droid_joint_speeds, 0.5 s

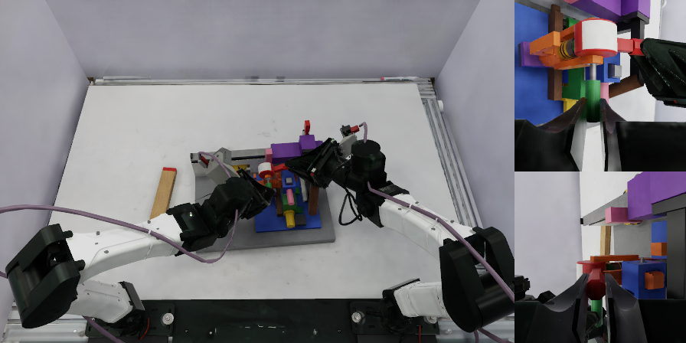R joints 21 77 36 20 -26 66, 320 -78 182, 64 70 -30, -1 -39 -92, 16. L joints -58 78 45 2 -26 -70, 254 -12 165, 78 -42 -46, 6 -68 73, 14. Camera -168 9 954, 52 0 -86, -1 -100 0

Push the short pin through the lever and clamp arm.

[-0.01, 0.00, 0.00, 0.01, -0.02, -0.01, 1.00, 0.06, 0.03, 0.02, 0.03, 0.07, 0.04, 1.00]
